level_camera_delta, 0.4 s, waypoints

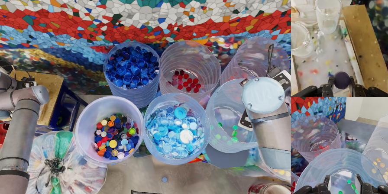R 389 609 246, 48 82 30, 52 0 -85, 49. L -615 904 394, -11 97 20, 40 -14 91, 32. Camera 1005, 0 92 38, 100 0 0

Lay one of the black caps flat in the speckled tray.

R500500500500500500501 L486531508500492501468
